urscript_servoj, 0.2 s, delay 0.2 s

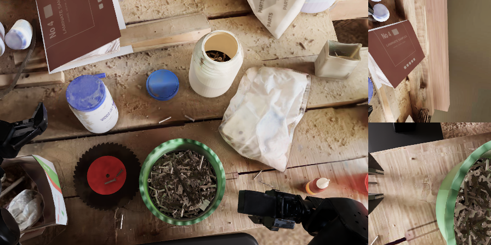R joints 11 -54 39 -149 15 73 47, 208 -160 17, 9 34 -94, 97 -24 0, 27. L joints 0 10 25 -145 -1 71 -46, 462 317 282, 92 -30 -27, -30 -95 3, 107. Camera 191 23 898, 29 -3 -96, -10 -99 0
servoj([0.2006, -0.9441, 0.6729, -2.6077, 0.2635, 1.2654, 0.8208]) # right
rq_move(191) # right
servoj([0.0012, 0.1740, 0.4379, -2.5353, -0.0259, 1.2395, -0.7967]) # left
rq_move(0) # left

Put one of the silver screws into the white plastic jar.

servoj([0.2091, -0.9476, 0.6634, -2.6076, 0.2597, 1.2551, 0.8196]) # right
rq_move(255) # right
